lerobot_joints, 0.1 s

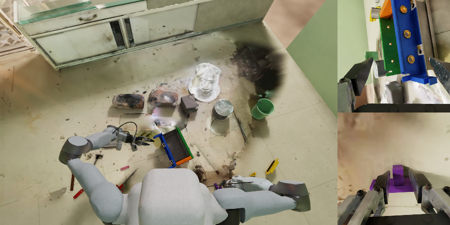R joints -41 16 -68 93 162 6 17, 91 -399 18, -5 12 -99, -92 -39 0, 31. L joints -5 -45 100 -65 58 -35 -52, 386 116 202, -8 -90 -42, -6 43 -90, 85. Camera 46 15 1509, 41 -2 -91, 0 -100 2
{"right_j1.pos": -41.0, "right_j2.pos": 16.5, "right_j3.pos": -68.3, "right_j4.pos": 92.7, "right_j5.pos": 161.7, "right_j6.pos": 5.9, "right_j7.pos": 17.4, "right_grip.pos": 31, "left_j1.pos": -4.9, "left_j2.pos": -45.2, "left_j3.pos": 99.5, "left_j4.pos": -64.6, "left_j5.pos": 57.6, "left_j6.pos": -35.2, "left_j7.pos": -51.7, "left_grip.pos": 84}

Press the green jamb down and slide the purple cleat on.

{"right_j1.pos": -41.1, "right_j2.pos": 16.9, "right_j3.pos": -68.3, "right_j4.pos": 92.4, "right_j5.pos": 161.6, "right_j6.pos": 5.9, "right_j7.pos": 17.2, "right_grip.pos": 32, "left_j1.pos": -4.9, "left_j2.pos": -45.2, "left_j3.pos": 99.5, "left_j4.pos": -64.6, "left_j5.pos": 57.6, "left_j6.pos": -35.2, "left_j7.pos": -51.7, "left_grip.pos": 85}
